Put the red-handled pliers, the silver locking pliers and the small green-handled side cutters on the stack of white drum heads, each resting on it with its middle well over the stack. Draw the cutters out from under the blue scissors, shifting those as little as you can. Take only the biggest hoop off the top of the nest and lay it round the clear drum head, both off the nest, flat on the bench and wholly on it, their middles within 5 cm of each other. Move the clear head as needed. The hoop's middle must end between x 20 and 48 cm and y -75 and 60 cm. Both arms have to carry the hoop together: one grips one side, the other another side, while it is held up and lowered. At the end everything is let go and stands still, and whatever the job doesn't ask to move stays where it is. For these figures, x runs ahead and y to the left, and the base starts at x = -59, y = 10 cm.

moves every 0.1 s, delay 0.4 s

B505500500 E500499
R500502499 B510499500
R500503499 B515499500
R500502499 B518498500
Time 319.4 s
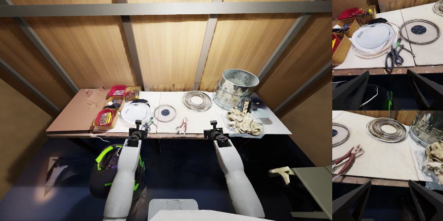C549 R589688361507562578599484504089e584656211 L447686360493562578599513498089e454656210 E500549

B519498500
B519497500
B519497500
B519497500
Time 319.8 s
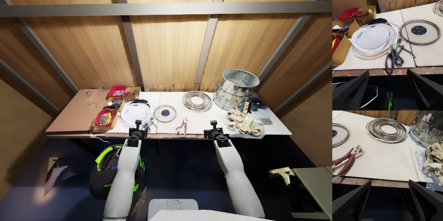C549 R589688363507562578599484504089e584656211 L447686362493562578599513498089e454656210 E500549

B520497500
B520497500
B520497500
B520497500
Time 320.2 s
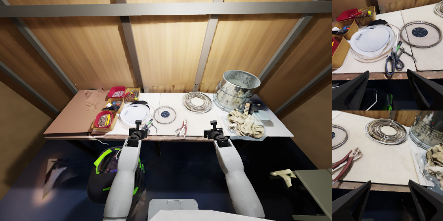C549 R590686361508562578599484503089e583653210 L447684361494562578599513497089e453653210 E500549

B519497500
B519497500
B519497500
B519497500
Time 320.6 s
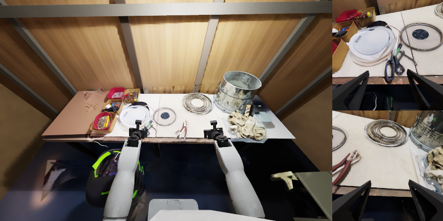C549 R586684361508562578599484503089e580651210 L444682361494562578599513497089e450652210 E500549

B519498500
B519498500
B520498500
B520497500
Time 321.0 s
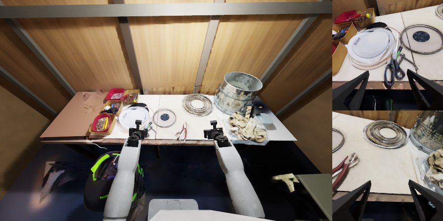C548 R586685363509562578599484502089e578652212 L444683365495562579599513496089e448653214 E500549

B520497500
B520497500
B519497500
B519497500
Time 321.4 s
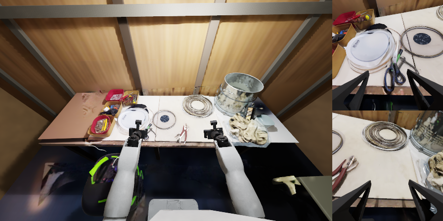C548 R588684364508562578599484503089e582651212 L446682363494562578599513497089e452651212 E500549

B519497500
B519497500
B520497500
B520497500
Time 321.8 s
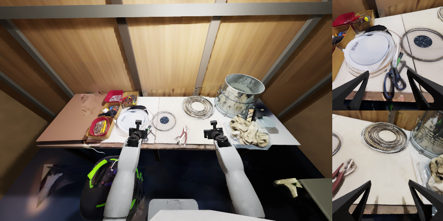C549 R588685361509562578599484502089e579652210 L445683363495562579599513496089e449652211 E500549

B520497500
B520497500
B519497500
B519497500
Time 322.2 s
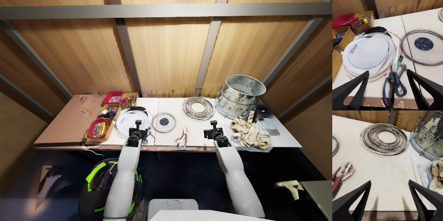C548 R590685364508562578599484503089e584652213 L448683365494562578599513497089e454652213 E500549

B519497500
B519497500
B520497500
B520497500
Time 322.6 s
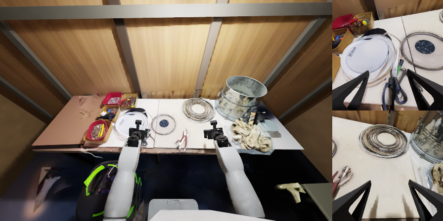C549 R585685365508562578599484503089e578652214 L443683366494562578599513497089e448652215 E500549

B520497500
B520497500
B519498500
B519498500
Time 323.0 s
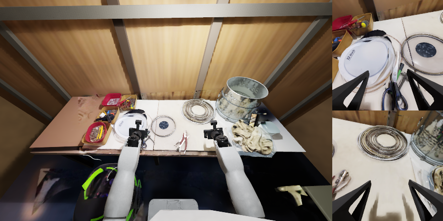C549 R588689363508562578599484503089e580656212 L445687364495562578599513496089e450656213 E500549

B519498500
B519497500
B519497500
B519497500
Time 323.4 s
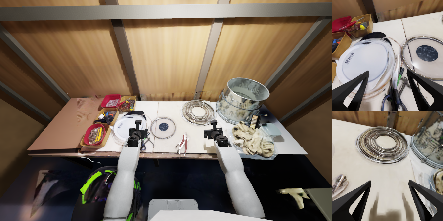C548 R590686368508562578599484503089e584653217 L448684368494562578599513497089e454654217 E500549

B520497500
B520497500
B520497500
B520497500
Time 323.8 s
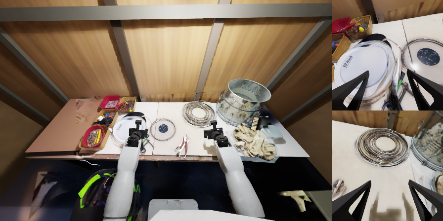C549 R586686363508562578599484503089e579654212 L443685364494562578599513497089e449654212 E500549

B519497500
B519497500
B519497500
B519497500
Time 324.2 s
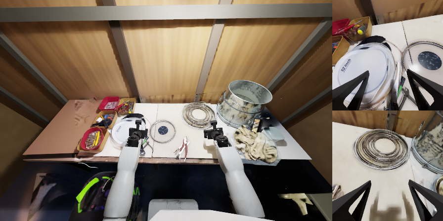C548 R589684362508562578599484503089e582652211 L447683363494562578599513497089e452652212 E500549

B520497500
B520497500
B520497500
B519497500
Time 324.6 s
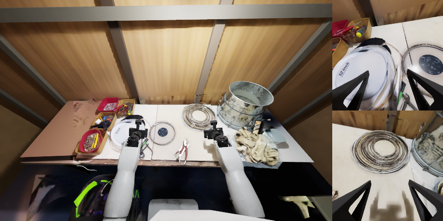C548 R593685362507562578599484504089e588652211 L451683361493562578599513498089e458652210 E500549

B519497500
B519497500
B519497500
B520497500
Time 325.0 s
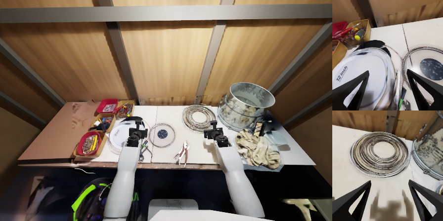C548 R590684363508562578599484503089e583652212 L448683364494562578599513497089e453652212 E500549

B520498500
B520498500
B520498500
B519497500
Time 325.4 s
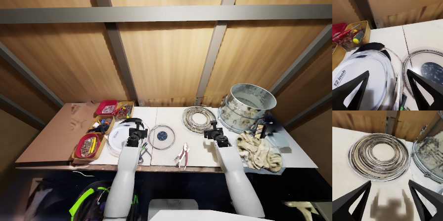C548 R590683361509562578599484502089e582651210 L448682363495562579599513496089e452651212 E500549

B519497500
B519497500
B519497500
B519497500
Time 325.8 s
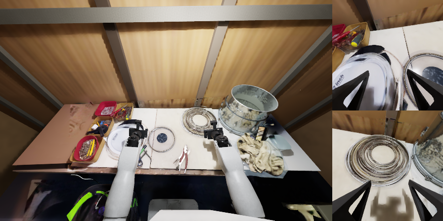C549 R588687362508562578599484502089e580654211 L446685363495562578599513496089e450654212 E500549

B520497500
B520497500
B520497500
B520497500
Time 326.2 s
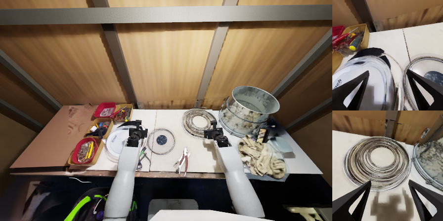C549 R588685363508562578599484503089e581652212 L445683364494562578599513497089e451652213 E500549

B519497500
B519497500
B519497500
B519497500
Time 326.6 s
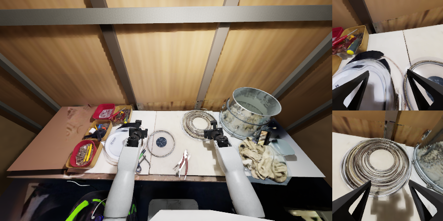C548 R592683367507562578599484504089e587650216 L450681367494562578599513498089e457650215 E500549

B519497500
B519497500
B520497500
B520497500
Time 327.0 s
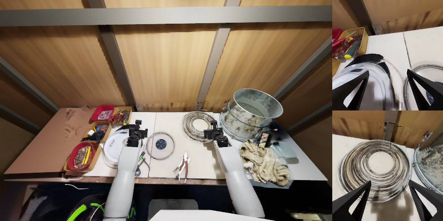C548 R584685369508562578599484503089e578653218 L442684369494562578599513497089e448653218 E500549

B520497500
B520498500
B519498500
B519498500
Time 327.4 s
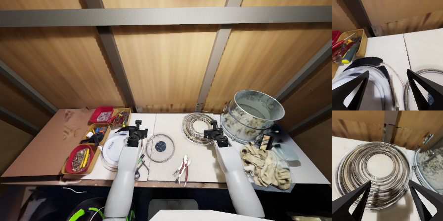C549 R591686362508562578599484503089e585653211 L449684362494562578599513497089e455654211 E500549

B519497500
B514497500
B510498500
B505498500
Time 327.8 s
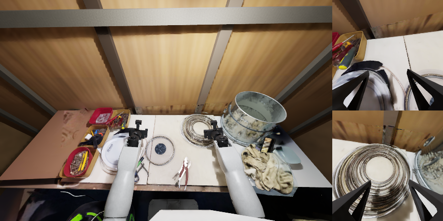C548 R590685362508562578599484502089e583652211 L448683364495562578599513496089e453652212 E500549

hold
hold
hold
L507501494498508500500
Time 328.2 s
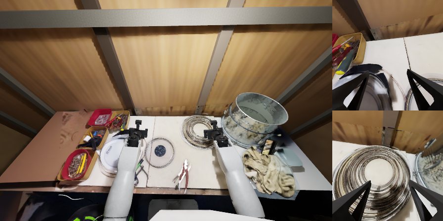C549 R589688362508562578599484503089e582655211 L447686363494562578599513497089e452655212 E500549

L515502489496515500500
L514502485495519502500
L510502484495518503500
L510501485495518503500
L513501485496519503500
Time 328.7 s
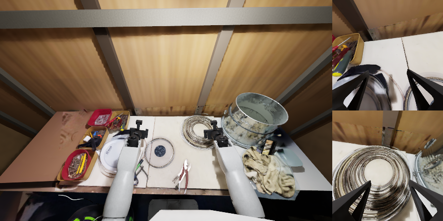C549 R589688362508562578599484503089e582655211 L451686361503564577598512486089e447655211 E500549

L513502485496519503500
L512501486496518503500
L511500487496518504500
L513498489497519504500
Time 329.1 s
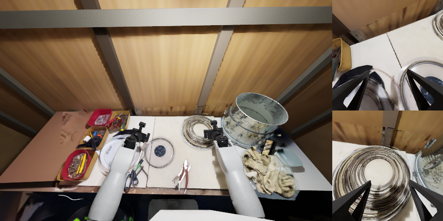C549 R589688362508562578599484503089e582655211 L458688355521569569591513460089e431651210 E500549

L512497490498519504495
L510498490498518505495
L512499489497518505500
L513499489497518505500
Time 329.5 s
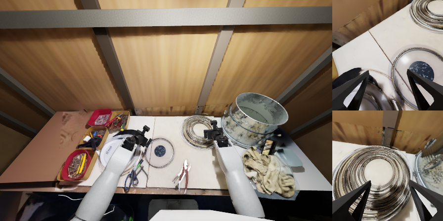C549 R589688362508562578599484503089e582655211 L465690347536575556576511436089e417646212 E500549

L512498491498518505500
L511498491499518505500
L511498490499518505500
L512499490498518505500
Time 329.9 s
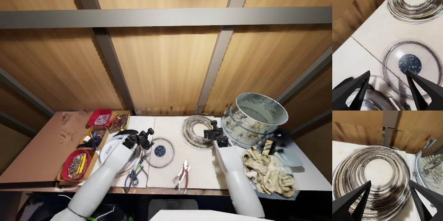C549 R589688362508562578599484503089e582655211 L472690341545579541556511418084e407640218 E500549

L513499490499518505500
L513498491500518505500
L513499490500518505495
L513499491499518505495
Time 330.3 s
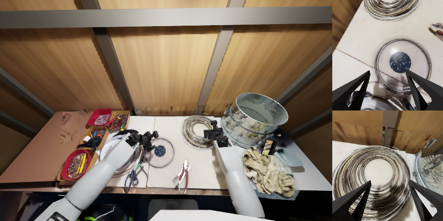C549 R589688362508562578599484503089e582655211 L479691335550583526532510406084e401635226 E500549

L514499491500518505500
L514498492501518505500
L514498491501518505500
L515498490501518505500
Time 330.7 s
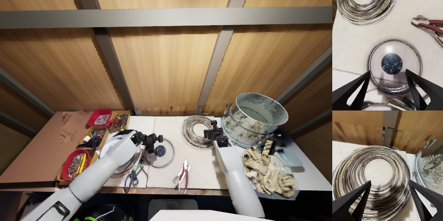C549 R589688362508562578599484503089e582655211 L486692329549586511505509401079e399632234 E500549

L516498491501518505500
L517498490501518505500
L519498490502518504500
L519499490502518504500
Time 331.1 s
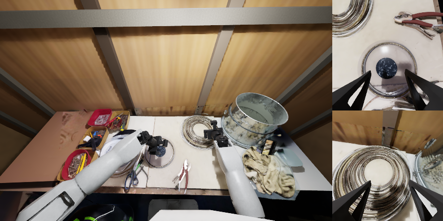C549 R589688362508562578599484503089e582655211 L491692324544590498478509403079e400630241 E500549

L518499489502518504495
L519498489503518504495
L519499490503518504500
L519499489503518504500
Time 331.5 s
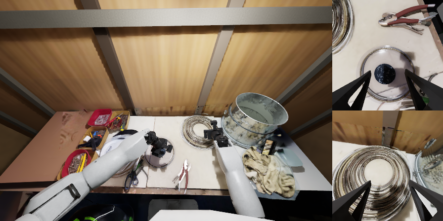C549 R589688362508562578599484503089e582655211 L497693318536593489454507412079e402630247 E500549

L520498489503518504500
L520498489503518504500
L520499489504518503500
L520499489504518503500
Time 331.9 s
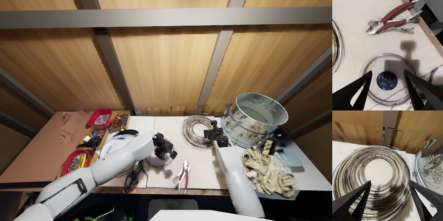C549 R589688362508562578599484503089e582655211 L504694313526595484432506427075e407630253 E500549

L519499487504519503495
L519498488504519502495
L520498489504518502500e511495518
L519499489505518503500e511494519
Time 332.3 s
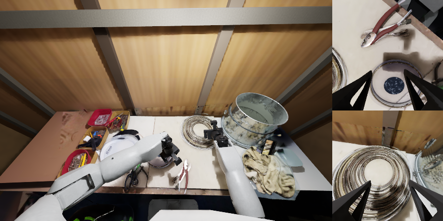C549 R589688362508562578599484503089e582655211 L511694307516597482416505447075e411630258 E500549

L519497491506518502500
L520496492506518501500
L519499489505518501500
L519500486505518502500
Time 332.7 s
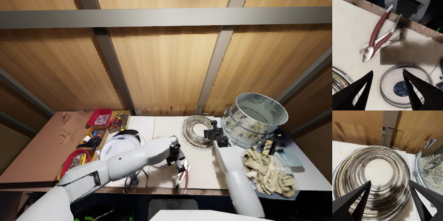C549 R589688362508562578599484503089e582655211 L518696301507598484404503471070e416630263 E500549

L520499487505518501500e513494518
L520499488505519500500e513492519
L520496493506518500495
L518496495506515500495
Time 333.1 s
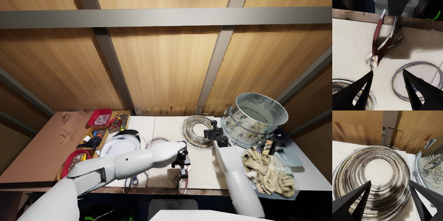C549 R589688362508562578599484503089e582655211 L524696296502599490400502496070e421629268 E500549

L514498493503511499500
L508504494501507499500
L505508498501504500500
L503509498501503500500
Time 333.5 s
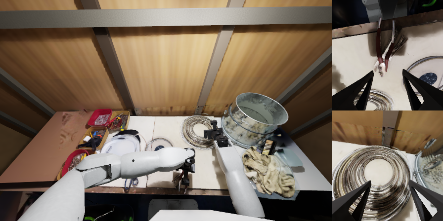C549 R589688362508562578599484503089e582655211 L531696292499600497402500521065e425628272 E500549

L503508498
L504507497501502500500
L504507497501503500500
L504507497501503500500
